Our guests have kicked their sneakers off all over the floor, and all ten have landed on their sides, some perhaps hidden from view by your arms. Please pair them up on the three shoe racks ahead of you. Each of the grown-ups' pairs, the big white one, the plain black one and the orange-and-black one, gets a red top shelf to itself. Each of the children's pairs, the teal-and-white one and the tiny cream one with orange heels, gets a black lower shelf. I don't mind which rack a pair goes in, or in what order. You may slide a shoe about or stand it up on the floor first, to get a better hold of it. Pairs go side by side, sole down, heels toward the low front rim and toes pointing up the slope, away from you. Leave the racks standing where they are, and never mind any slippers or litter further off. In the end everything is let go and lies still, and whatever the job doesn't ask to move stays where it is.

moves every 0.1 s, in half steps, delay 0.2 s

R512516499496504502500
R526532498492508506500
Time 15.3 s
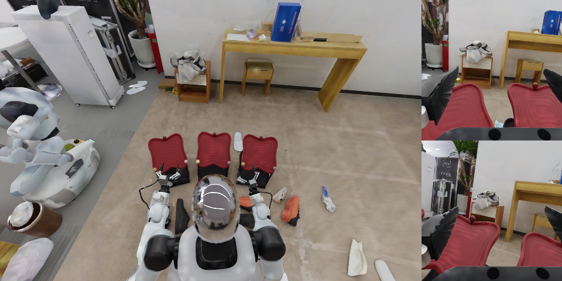C551 R552750410471467590596485525093e575769251 L434737407512481597599495487094e414765244

R552570493479518511500e526478471
R573596490473526514500e532472464
R571616482469526516500
R577620482467528518500
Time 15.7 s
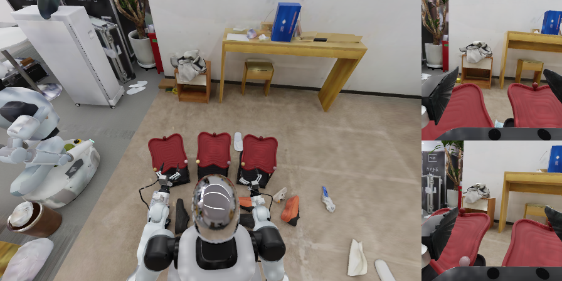C551 R561758410482473595598493516093e575768248 L434737407512481597599495487094e414765244

R585618483467530518500e511484481
R589614485467532516500e525486491
R579616485467528514500
R579614485467530516500
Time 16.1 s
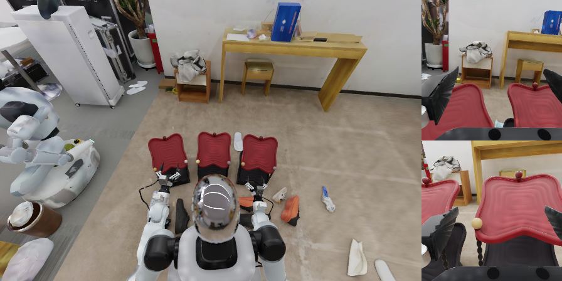C551 R578781407506495600600507494093e576765243 L434737407512481597599495487094e414765244

R585614485467534516500e507508516
R587608487469534514500e520510529
R579610491469530512500
R583608491469532514500
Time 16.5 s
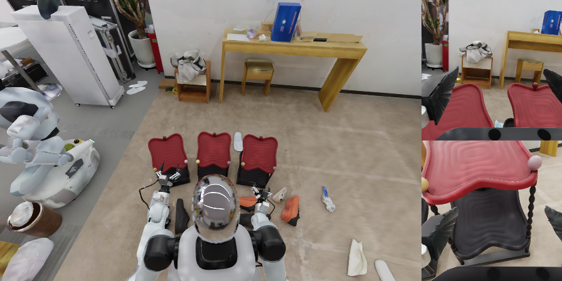C551 R596805403528520594594515469093e576766245 L434737407512481597599495487094e414765244

R585606491469534514500e505524554
R589606491469534514500e516524565
R585606493467530514500
R589606493469532514500
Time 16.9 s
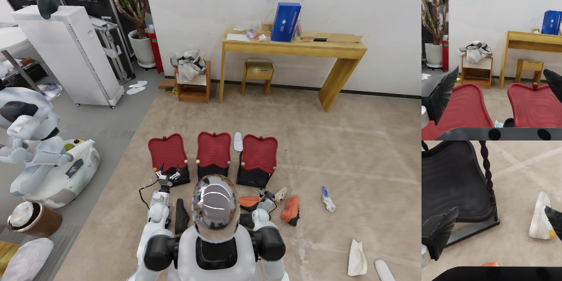C551 R613828400545545577582514444093e577770254 L434737407512481597599495487094e414765244

R586598495471534512500
R581598493471532514500e512518599
R558572499479524511500e523506579
R548544503486514503500
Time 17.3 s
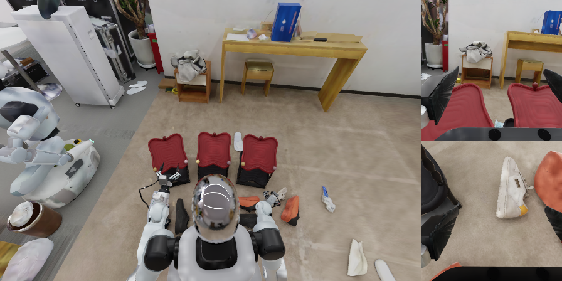C551 R629850397554565553566506425093e577775269 L434737407512481597599495487094e414765244

R520522503492506502500
R506508500
hold
hold
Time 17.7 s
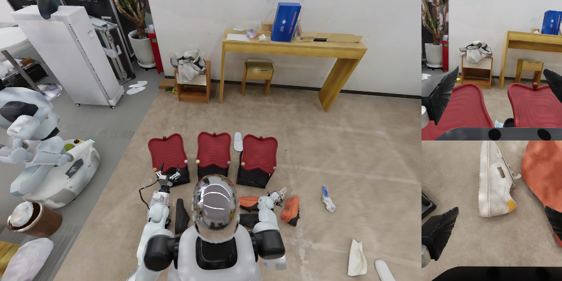C551 R636859396556572542559501419093e579776280 L434737407512481597599495487094e414765244

hold
R510512509
R517524519500502502500
R526534528
R532540534
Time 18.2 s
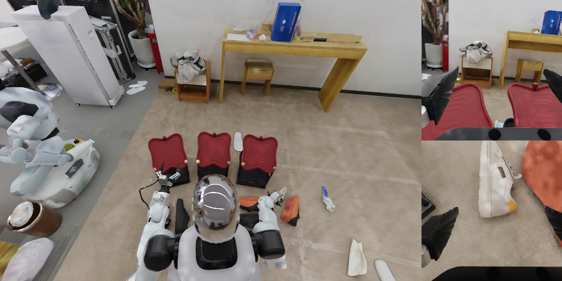C551 R637860397556572541558501419093e580776282 L434737407512481597599495487094e414765244

R530538528500502500500
R527530522
R525526519e518492539
R525526517e518490539
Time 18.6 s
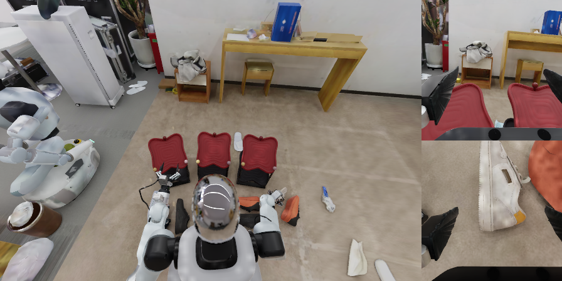C551 R642868403556572541557502418093e581775291 L434737407512481597599495487094e414765244

R527526518
R525528517
R525526517
R525526515
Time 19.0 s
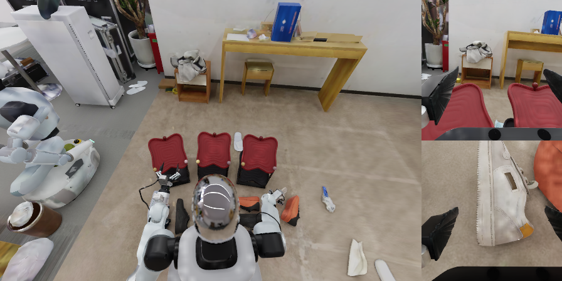C551 R647873406555572541557502418093e583774299 L434737407512481597599495487094e414765244

R525526517
R525528515
R519520513
R515514511
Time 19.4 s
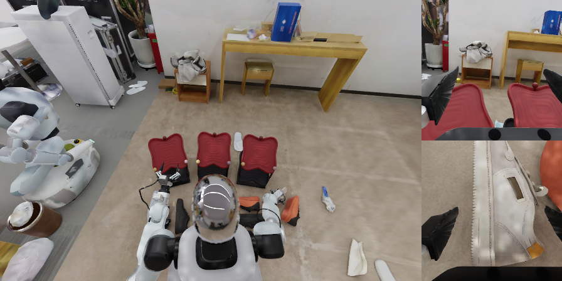C551 R651879409555572541557502418093e584772308 L434737407512481597599495487094e414765244

R510506507500500498460
R506500502500500498460
R502498500500500500460
R502498502500500500460
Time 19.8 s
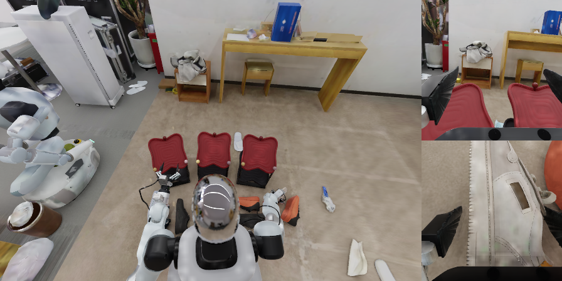C551 R654882411556572541557502418077e584769315 L434737407512481597599495487094e414765244

R502498502500500500460
R502498502502500500460
R502472502502500500460
R502448500
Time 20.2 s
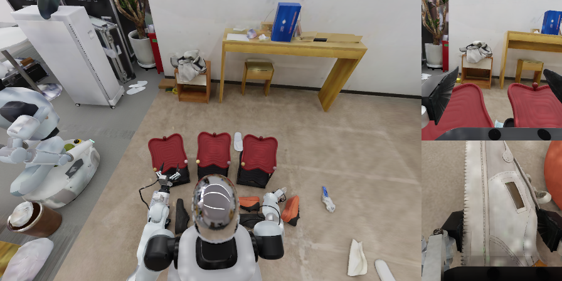C551 R653882411556572541557502418064e584770314 L434737407512481597599495487094e414765244

R504432504
R504432504
R502460502
R502484502
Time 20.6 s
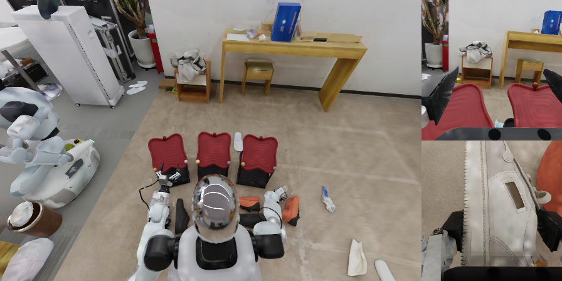C551 R653873411556573540557502418064e586771307 L434737407512481597599495487094e414765244

hold
hold
hold
hold
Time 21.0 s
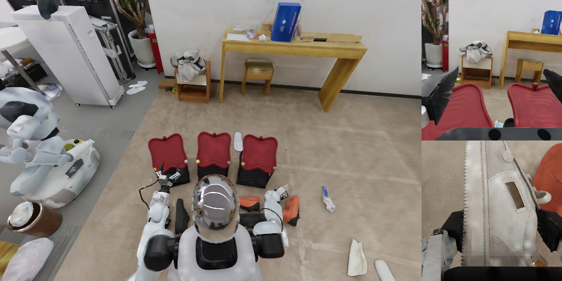C551 R654869411556572541557502418064e587772303 L434737407512481597599495487094e414765244

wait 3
R498500498492496494490
R494498494487490487490
R486496491477480477490
R485494487468474466490
R481498483462470462490
R477498485460468460490
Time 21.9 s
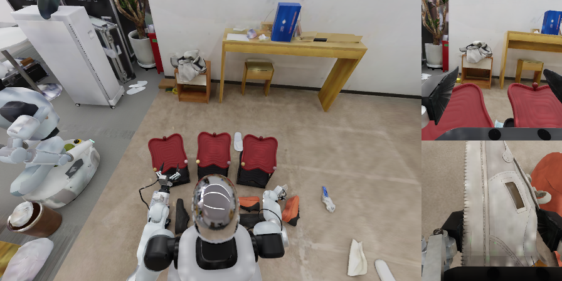C551 R653869409561570537563485424064e587772303 L434737407512481597599495487094e414765244

R479496483460468460490
R479496483458468460490
R479502483460468462490
R479504485462470462490
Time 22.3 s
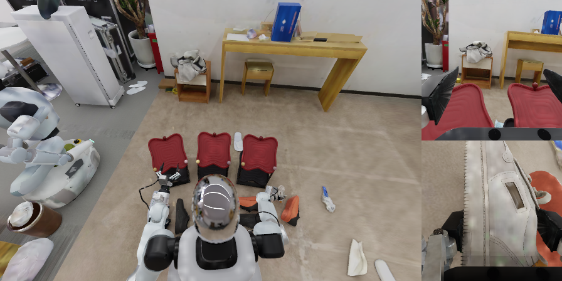C551 R650868404573560533567447449064e587772304 L434737407512481597599495487094e414765244

R481518487470478470490
R484528491479484481490
R492532498489490489490
R498532500496496496490
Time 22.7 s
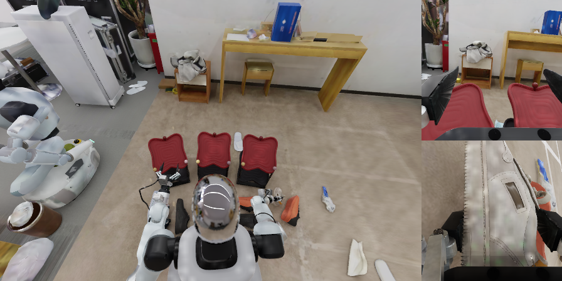C551 R646869401580550534559423476064e585772307 L434737407512481597599495487094e414765244

R498526502
R498516502
R500504502498498498530
R504496502498498498530
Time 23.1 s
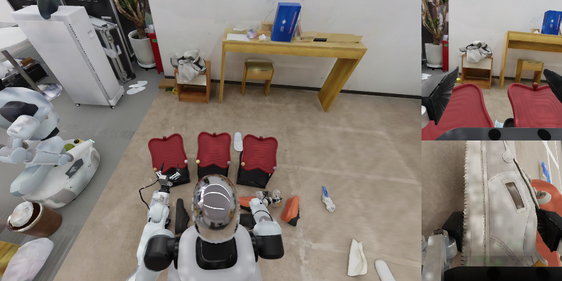C551 R646875400580549534557420480064e581772312 L434737407512481597599495487094e414765244

R508490500500500500527
R512484497500500500512
R510490495
R506496496
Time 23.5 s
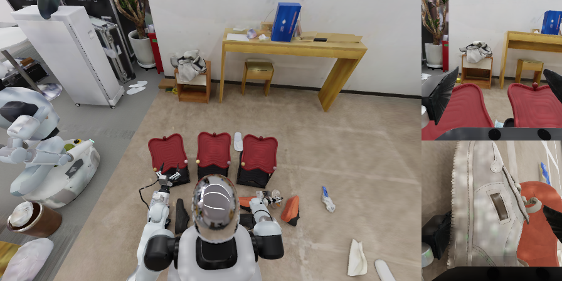C551 R646874401580549534557420480092e581771312 L434737407512481597599495487094e414765244

hold
hold
R502500496
R502500496
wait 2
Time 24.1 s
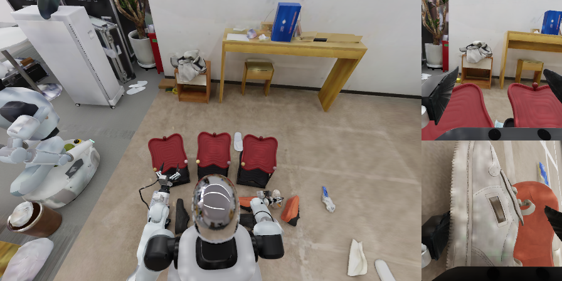C551 R647873400580549534557420480093e583771310 L434737407512481597599495487094e414765244

hold
R492498494
R485496489
R467490486
R455484481
R443470481504498504500
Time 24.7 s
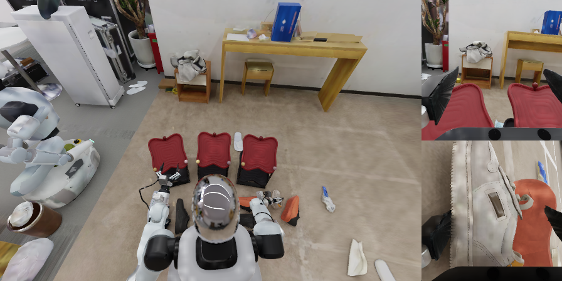C551 R645872399581548534556420481093e583772307 L434737407512481597599495487094e414765244

R439458476508498508500
R446444471519492525500
R454440463528486542500
R477458445537482556500e615428344
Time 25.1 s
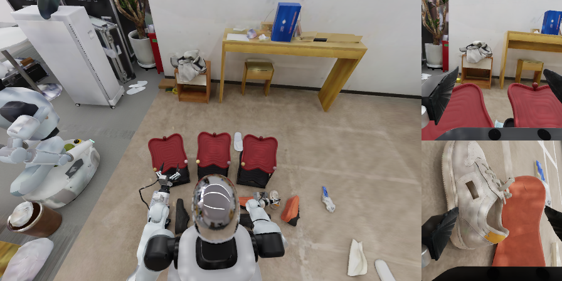C551 R635866395577552537561424478093e587772294 L434737407512481597599495487094e414765244

R486484433544480567500e611406350
R501508420542478563500
R507524416541480560500
R510528428527486546500
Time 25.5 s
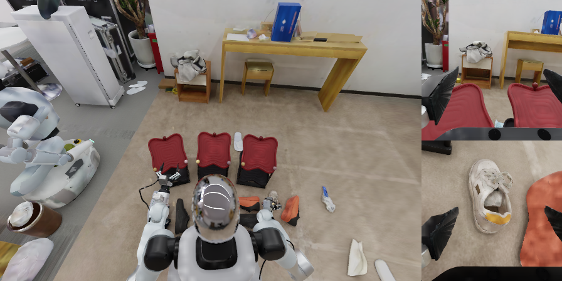C551 R627860387545564563589466471093e605761267 L434737407512481597599495487094e414765244

R519524441514492527500
R509510475507496512500
R509506488
hold
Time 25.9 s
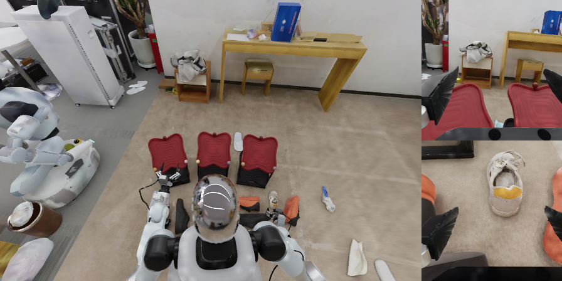C551 R627863377519560578597499477093e610752255 L434737407512481597599495487094e414765244

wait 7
R507510510500496500500
R515520521500492500500
R526530536500490500494
R531536546500488500494
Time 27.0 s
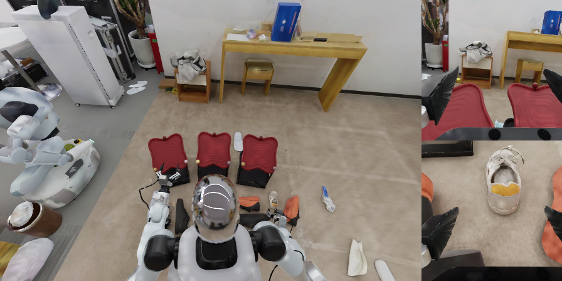C551 R628865377517560578598500479093e610753257 L434737407512481597599495487094e414765244

R528532544500494498495
R520526537
R504526534
R502526532
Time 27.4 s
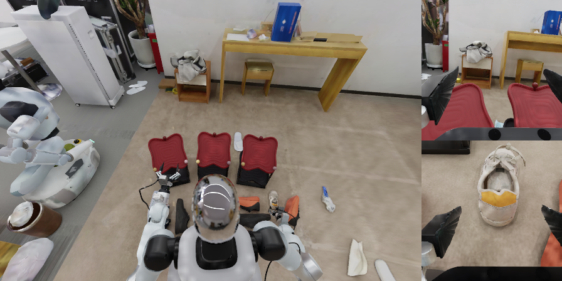C551 R633871385512560579599500484088e609757266 L434737407512481597599495487094e414765244

R504524534
R504524534
R502526534
R502526534
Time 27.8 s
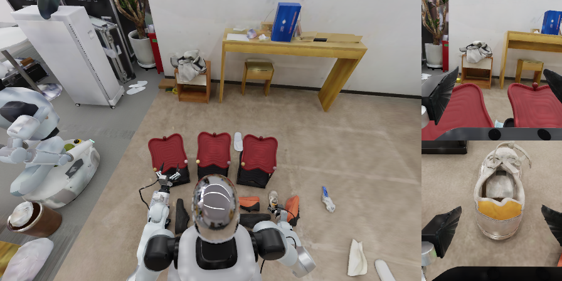C551 R634876391512560579599500484088e606761275 L434737407512481597599495487094e414765244

R500520528
R501514522
R499508510500498500460
R500504502500498500460
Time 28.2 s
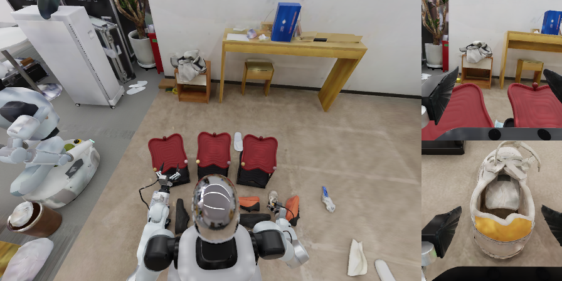C551 R635880397513560579599500484088e603765282 L434737407512481597599495487094e414765244

R500502498500500500460
R498502500500500500460
R498500500498500500460
R498500500498500500460
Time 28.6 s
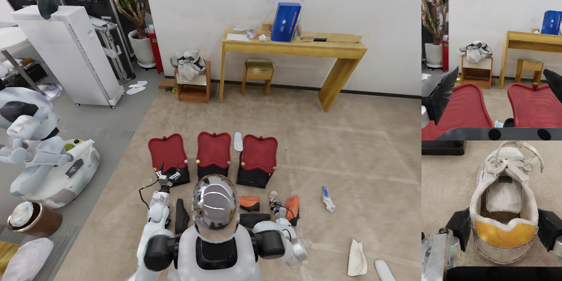C551 R635880398512560579599500485060e603765284 L434737407512481597599495487094e414765244

R498480500500500500460
R500458498
R502422500
R504398502
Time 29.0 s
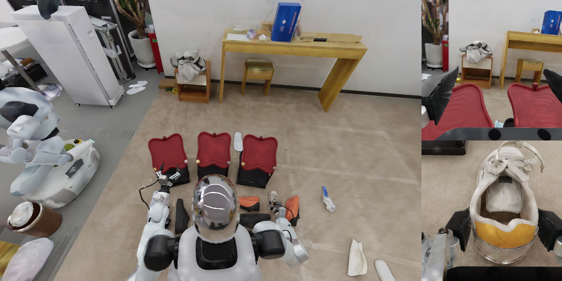C551 R634879397512560579599500485060e604764282 L434737407512481597599495487094e414765244

R500406504
R500426504
R498464500
R500484500
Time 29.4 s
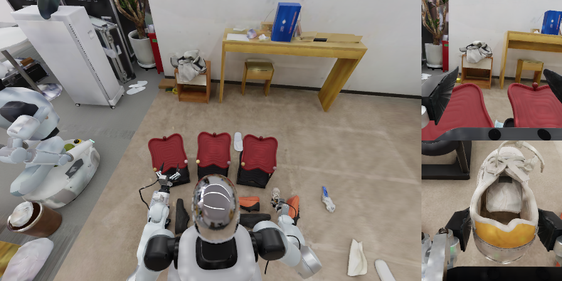C551 R635863397512560579599500484060e612757272 L434737407512481597599495487094e414765244

hold
R502496502
R502496504
R502496504
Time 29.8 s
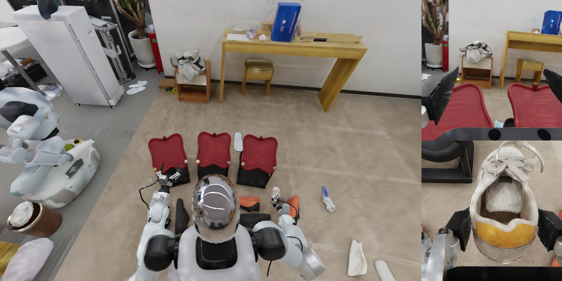C551 R634860397512560579599500485060e613754270 L434737407512481597599495487094e414765244

R502496504
R502496502
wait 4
R490490501508502498490
R480480507518504495490
R437468512530506494490
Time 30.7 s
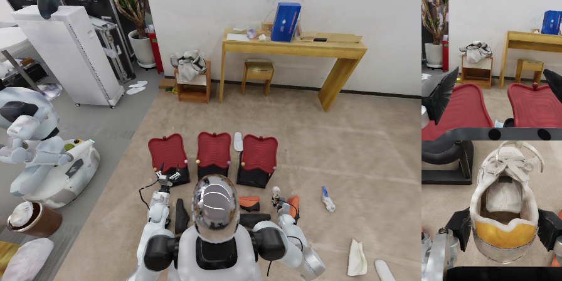C551 R635859398513559580599500484060e613755269 L434737407512481597599495487094e414765244

R407460515538506494490
R371462519538500498490
R361468522532498498490
R373474541526496500490
